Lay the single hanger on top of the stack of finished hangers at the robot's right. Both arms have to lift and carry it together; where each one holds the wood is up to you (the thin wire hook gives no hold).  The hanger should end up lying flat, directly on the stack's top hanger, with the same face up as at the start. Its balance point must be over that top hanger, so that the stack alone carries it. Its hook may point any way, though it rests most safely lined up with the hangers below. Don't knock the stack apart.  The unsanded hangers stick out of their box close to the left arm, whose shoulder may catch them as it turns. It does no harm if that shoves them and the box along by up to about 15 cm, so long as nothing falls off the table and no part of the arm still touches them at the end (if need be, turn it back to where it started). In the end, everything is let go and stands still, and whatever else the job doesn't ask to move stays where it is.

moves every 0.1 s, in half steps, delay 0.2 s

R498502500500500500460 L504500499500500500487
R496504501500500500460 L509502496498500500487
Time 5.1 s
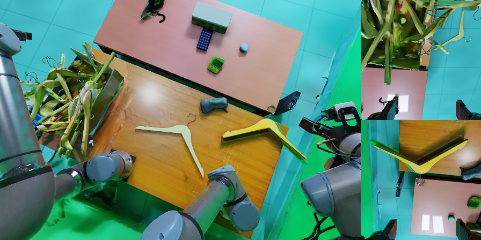C580 R611651272515588546405500531088 L363648353514587548405498532088

R484518501496496499460 L534504487494496499487
R474532501493494497490 L559506476489494498490
R455552499489490498472 L598510460483490495500
R442568497485486497488 L630512446476488494500
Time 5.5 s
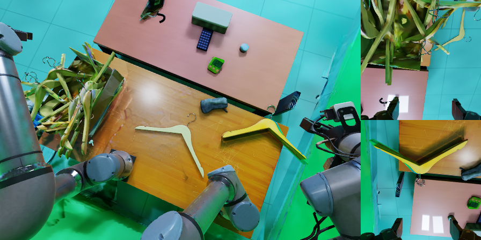C580 R611651272515588545405501531065 L364649353514587547405499532076

R436574494485484497500 L643514439474486493500
R435576492483484497500 L645516437474486493500
R441568491485486497500 L629516442476486494500
R447560492487488498500 L614514449479488496500
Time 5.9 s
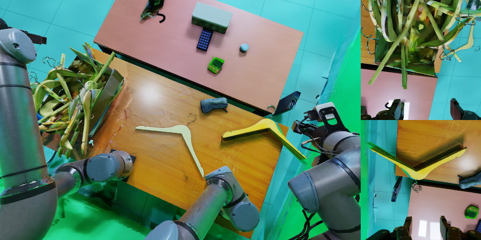C580 R605659272514590541403503525045 L378650347515591540404503528075

R453554491489488498500 L601514454481488496500
R456550492489490498500 L590514458483490497500
R458548492491490498500 L584516461483490497500
R460546492491490498500 L582516461485490497500
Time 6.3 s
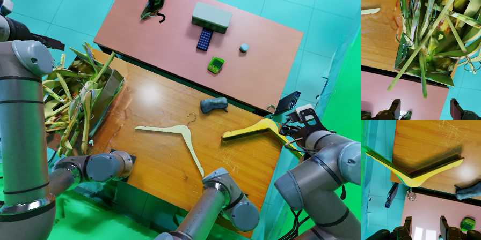C580 R598666271512592537402505520045 L393652341515594532403508522075

R458548492491490498500 L582518461483490497500
R458550492489490498500 L584520459483490497500
R454554493489490498500 L585524457483490497500
R452556493489488498500 L589526454483490495500
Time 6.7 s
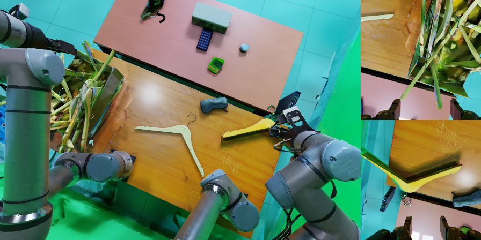C580 R593672270512593534401507515045 L403654337515595526402511517075

R449560492489488498500 L590532452483490495500
R446562492489488498500 L592536451481488496500
R444564493487488498500 L592540449481488496500
R441566491487488498500 L592544447481488498500
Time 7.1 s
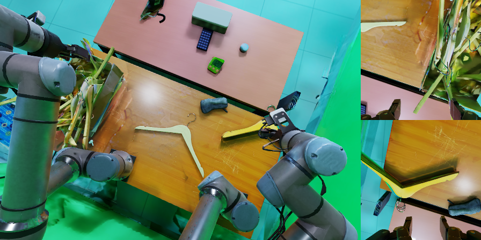C580 R587679269511595530401508510045 L414657331516597520402513512075

R441568491487486498500 L591548445481488498500
R439570492487486498500 L591552445481488498500
R437572490487486498500 L591556443481488498500
R437572490487486498500 L591560443481488498500
